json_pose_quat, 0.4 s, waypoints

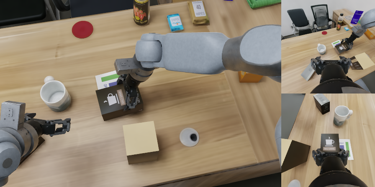R 529 39 52, -3 38 -92, 100 8 0, 95. L 436 240 236, 54 -20 -82, -34 -94 0, 102. Camera 113 49 1013, 40 -8 -91, -20 -98 0
{"right": {"position": [0.529, 0.039, 0.052], "rotation": [0.142, -0.665, -0.722, -0.132], "gripper": 0.095}, "left": {"position": [0.436, 0.240, 0.236], "rotation": [0.054, 0.939, -0.166, 0.295], "gripper": 0.102}}

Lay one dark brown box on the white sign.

{"right": {"position": [0.529, 0.039, 0.050], "rotation": [0.143, -0.664, -0.722, -0.132], "gripper": 0.102}, "left": {"rotation": [0.053, 0.940, -0.166, 0.294]}}
